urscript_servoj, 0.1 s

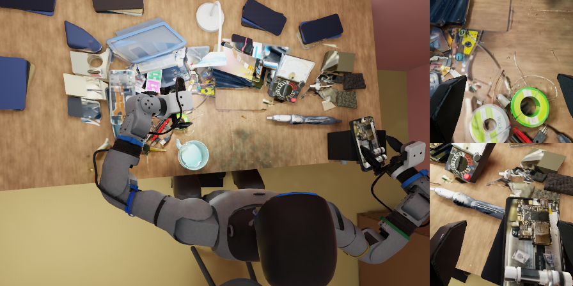R joints 36 -58 -62 0 37 35 73, 163 -386 196, 75 26 -61, 32 -95 -1, 81. L joints -37 68 -35 4 -30 14 -66, 274 129 83, 9 -72 -69, -99 -13 1, 81. Camera 149 199 858, 3 -19 -98, -2 -98 19
servoj([0.6361, -1.0133, -1.0852, 0.0055, 0.6482, 0.6131, 1.2731]) # right
rq_move(1) # right
servoj([-0.6474, 1.1903, -0.6075, 0.0671, -0.5185, 0.2524, -1.1479]) # left
rq_move(4) # left

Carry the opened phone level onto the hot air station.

servoj([0.6331, -1.0136, -1.0895, 0.0098, 0.6542, 0.6015, 1.2801]) # right
rq_move(0) # right
rq_move(0) # left
